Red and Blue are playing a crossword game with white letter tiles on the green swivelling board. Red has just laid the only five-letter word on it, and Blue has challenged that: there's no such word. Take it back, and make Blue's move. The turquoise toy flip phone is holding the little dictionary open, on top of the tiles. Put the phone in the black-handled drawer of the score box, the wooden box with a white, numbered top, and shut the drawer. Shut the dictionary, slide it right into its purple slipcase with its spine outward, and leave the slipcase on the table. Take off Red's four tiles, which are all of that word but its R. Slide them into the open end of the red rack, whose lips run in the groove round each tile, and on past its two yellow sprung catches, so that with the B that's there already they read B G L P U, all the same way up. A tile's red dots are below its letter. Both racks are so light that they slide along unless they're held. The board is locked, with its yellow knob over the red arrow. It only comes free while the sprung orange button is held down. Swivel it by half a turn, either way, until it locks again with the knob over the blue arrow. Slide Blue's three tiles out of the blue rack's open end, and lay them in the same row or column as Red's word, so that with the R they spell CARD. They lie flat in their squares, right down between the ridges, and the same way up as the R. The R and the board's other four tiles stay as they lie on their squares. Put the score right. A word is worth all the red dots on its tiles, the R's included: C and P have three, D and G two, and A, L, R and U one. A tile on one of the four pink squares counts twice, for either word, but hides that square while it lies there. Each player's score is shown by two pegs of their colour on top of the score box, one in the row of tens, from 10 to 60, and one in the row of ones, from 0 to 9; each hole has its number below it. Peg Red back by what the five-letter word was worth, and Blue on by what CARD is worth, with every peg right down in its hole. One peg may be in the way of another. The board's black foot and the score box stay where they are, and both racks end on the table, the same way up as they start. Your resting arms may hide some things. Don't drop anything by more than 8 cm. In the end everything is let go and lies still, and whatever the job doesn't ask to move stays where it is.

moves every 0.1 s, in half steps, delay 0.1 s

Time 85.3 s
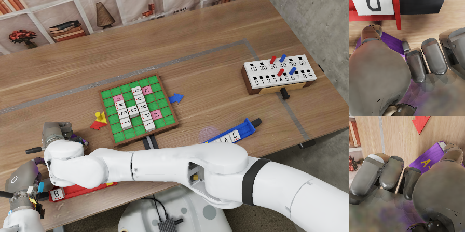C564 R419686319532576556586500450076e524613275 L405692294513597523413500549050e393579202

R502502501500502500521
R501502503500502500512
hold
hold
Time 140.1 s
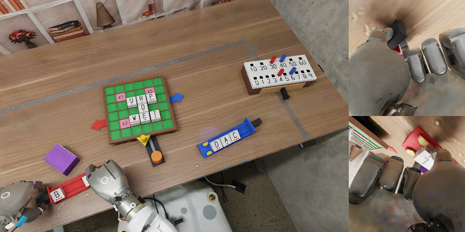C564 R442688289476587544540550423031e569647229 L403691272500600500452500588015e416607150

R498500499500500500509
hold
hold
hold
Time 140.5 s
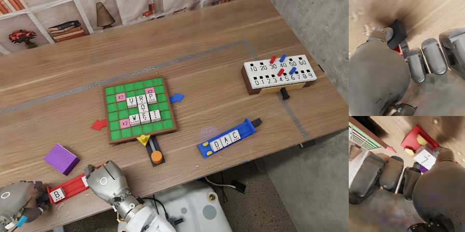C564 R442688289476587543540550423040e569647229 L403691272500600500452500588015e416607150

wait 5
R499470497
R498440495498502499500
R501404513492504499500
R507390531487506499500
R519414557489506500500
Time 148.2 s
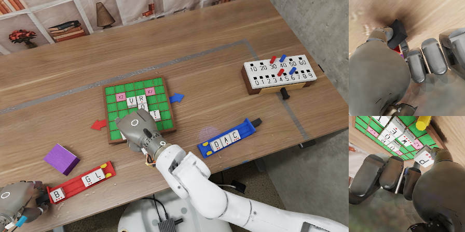C564 R465671317484594532536535414030e583645243 L403690272500600500452500588015e416607150

R470508422512490507500
R481510443507494503500
R486522447507496503500
R487526446511496504500
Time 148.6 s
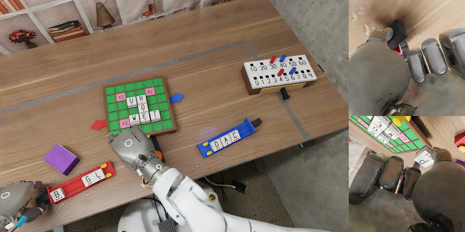C564 R460671306479590539539544419030e584646237 L403690272500600500452500588015e416607150

R489534440507494503500
R493540458
R495540479502498501500
R499538487
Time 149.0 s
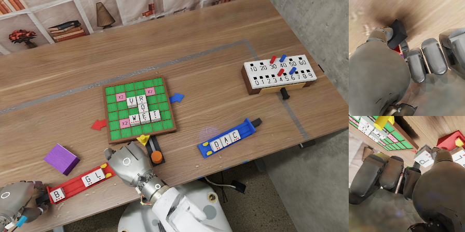C564 R458677298476587543540549422030e585646231 L403690272500600500452500588015e416607150

R502526490
R500520494502500501500
R497518497
R499520497
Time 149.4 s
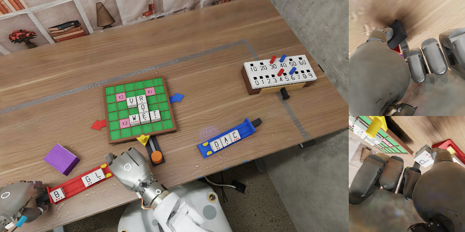C564 R458682296475587543540550423030e585646230 L403690272500600500452500588015e416607150

R499516497
R499514497
R499516497
R499516497
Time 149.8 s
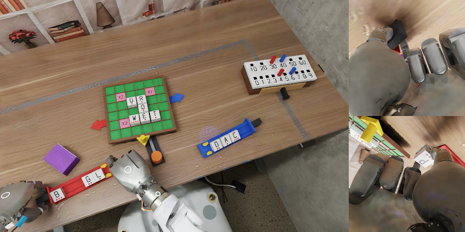C564 R457685295475587543540550423030e584646229 L403690272500600500452500588015e416607150

R500510500
hold
hold
hold
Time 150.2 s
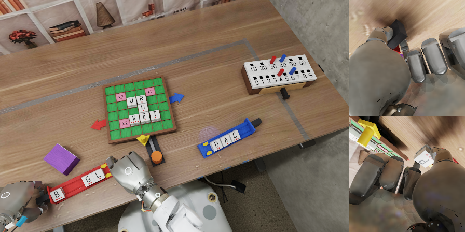C564 R457687295475587543540550423030e584646229 L403690272500600500452500588015e416607150

R495502502
R490506505
R489510506
R491510507
R492506503
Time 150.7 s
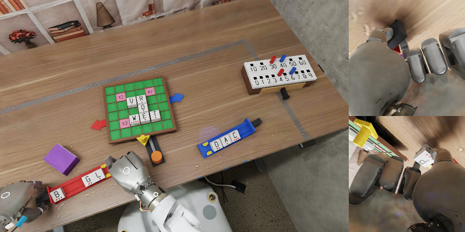C564 R456688296475587543540550423030e582646229 L403690272500600500452500588015e416607150

R494502500
R489500496
R484500492
R477500487
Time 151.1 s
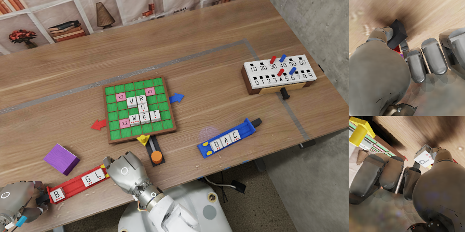C564 R454689295475587543540550423030e580646229 L403690272500600500452500588015e416607150

R473498485
R468498483
R470500484
R472500483
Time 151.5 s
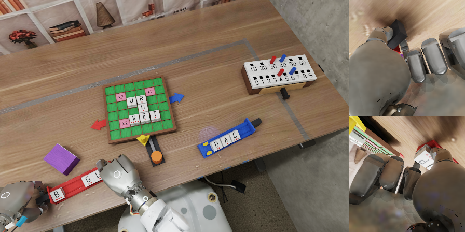C564 R449688293475587544540550423030e576647228 L403691272500600500452500588015e416607150

R485500490
R486500492
R486500492
R485498490
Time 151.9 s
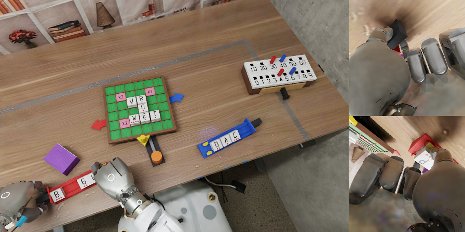C564 R446688291475587543540550423030e572647228 L403691272500600500452500588015e416607150

R487498490
R485500490
R484500492
R490500494500500500515
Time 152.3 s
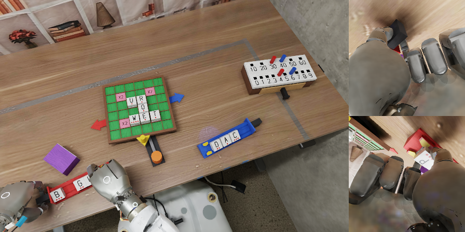C564 R443688289475587543540550423030e570647227 L403691272500600500452500588015e416607150

R496500499500500500515
R500500500500500500508
hold
hold
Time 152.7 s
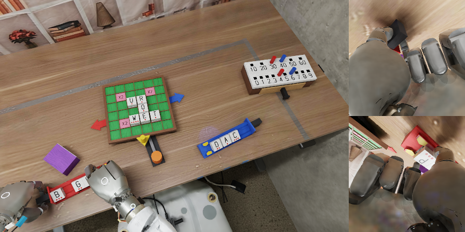C564 R442688289475587543540550423040e569647227 L403691272500600500452500588015e416607150

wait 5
R499474497
R498448495498500499500
R494414504494502500500
R495398517490504498500
R503416546490506498500
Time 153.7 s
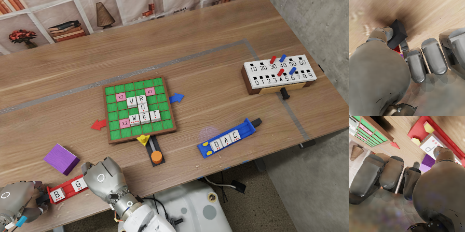C564 R443679289478589540540546420040e569647228 L403691272500600500452500588015e416607150

R511444565490508498500
R520466574489508496500
R523476573491508496500
R527482579491508496500
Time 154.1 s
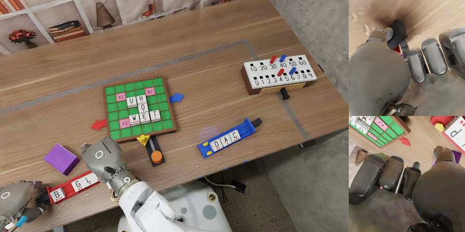C564 R445669299482593533538537415040e567647235 L403691272500600500452500588015e416607150

R530492576489508496500
R529490580491508496500
R528490582491506496500
R528492582491506495500
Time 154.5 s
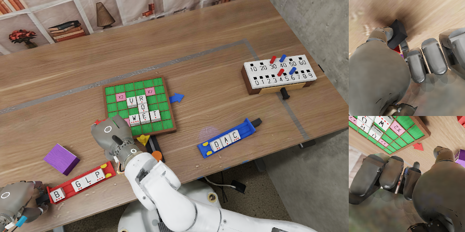C564 R450668313486596525535529411040e566646243 L403691272500600500452500588015e416607150

R529494584491508495500
R526494581491508495500
R526496581491508495500
R526496581489508496500
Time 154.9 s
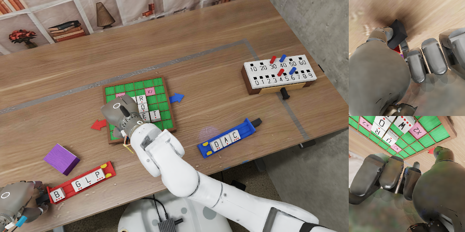C564 R455668327491598519532521408040e564644252 L403691272500600500452500588015e416607150

R528498582489508496500
R528496582491508495500
R525504574490508494500
R521512562489508496500
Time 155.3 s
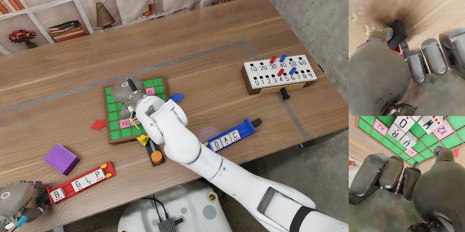C564 R460669341495599511528512405040e562640261 L403691272500600500452500588015e416607150

R518514552491506496500
R514512540491506496500
R511506528494504498500
R502508516496502499500
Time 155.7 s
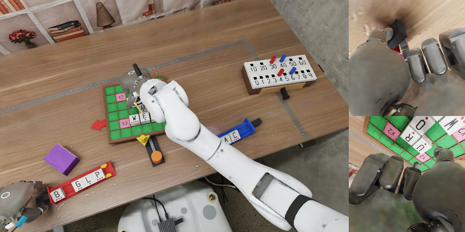C564 R463672350498600504525505403040e560638266 L403691272500600500452500588015e416607150

R501516509
R500518506496502499500
R500516506
R498514506496502499500
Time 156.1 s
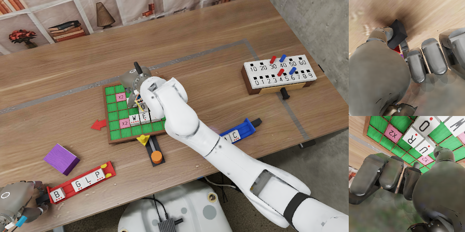C564 R464674352499600502524503403040e559637268 L403691272500600500452500588015e416607150

R500514506
R498514506496502499500
R499510504
hold
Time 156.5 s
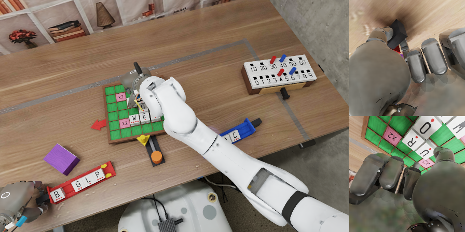C564 R464677353500600500523500403040e558636268 L403691272500600500452500588015e416607150

hold
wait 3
R503512499
R503526497
R503534499
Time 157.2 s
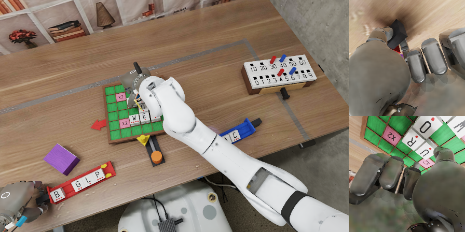C564 R463678353499600500523500403040e557636268 L403691272500600500452500588015e416607150

R501536498
R498520499500500500482
R498510495500500500482
R498504495500500500492
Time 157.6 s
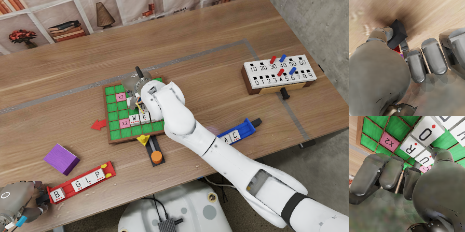C564 R464683353499600500522500402031e557637267 L403691272500600500452500588015e416607150

R499504497
R499502497
R500504496
R499496497500498500506
R497488501
R497472503
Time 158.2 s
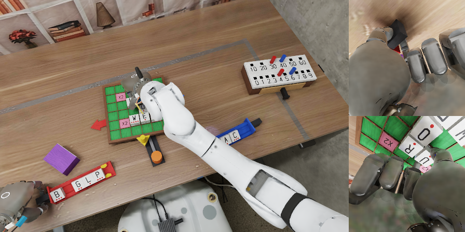C564 R463683353499600500522500402029e557637267 L403690272500600500452500588015e416607150

R495458502
R494440489506498502500
R495430474511496504500
R493454446515492506500
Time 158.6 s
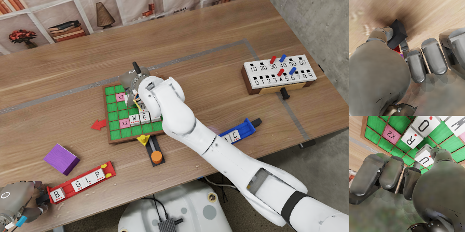C564 R463674352499600502523502403029e558637267 L403690272500600500452500588015e416607150

R495482429517492507500
R494502416515490506500
R496504443509492504500
R496506443511492504500
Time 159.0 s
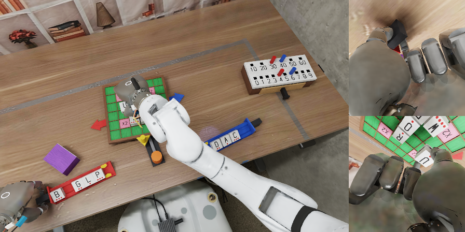C564 R462670340495599512528513405029e564641259 L403690272500600500452500588015e416607150

R496502438517492507500
R492508415517490507500
R496508443507494503500
R496508445509492504500
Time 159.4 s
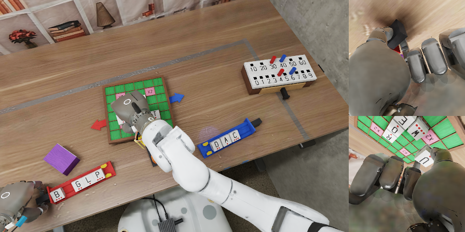C564 R461670328490597522532524408029e571644250 L403690272500600500452500588015e416607150

R495502440515492506500
R491510417517490507500
R490512415515490506500
R492512415515490506500
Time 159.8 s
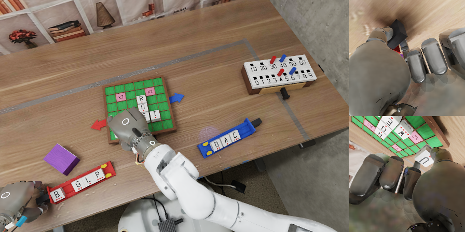C564 R459670317485593533535536414029e576646242 L403690272500600500452500588015e416607150

R493510420515490506500
R497526424513490505500
R501536432511492504500
R504538450507494503500
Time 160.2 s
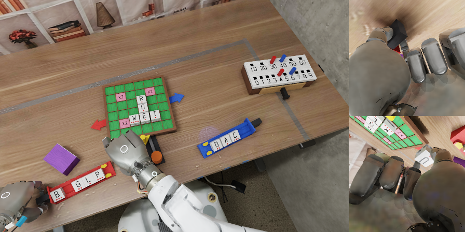C564 R458672303478588542539547421029e582646233 L403690272500600500452500588015e416607150

R502538467
R502538484
R501536487
R498522493503500499500
